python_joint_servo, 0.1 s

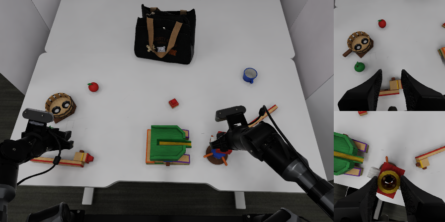R joints 28 72 -47 -10 50 20, 244 -190 168, 33 9 -94, 28 -96 1, 42. L joints 21 53 -32 -31 43 50, 241 321 180, 57 -11 -81, -19 -98 0, 35. Camera -3 -9 848, 44 1 -90, 3 -100 0
right.servo_j([0.489, 1.262, -0.817, -0.179, 0.872, 0.347])
right.gripper.move(0.042)
left.servo_j([0.371, 0.931, -0.559, -0.535, 0.747, 0.865])
left.gripper.move(0.035)

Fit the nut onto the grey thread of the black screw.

right.servo_j([0.488, 1.247, -0.803, -0.173, 0.868, 0.342])
right.gripper.move(0.000)
left.gripper.move(0.036)
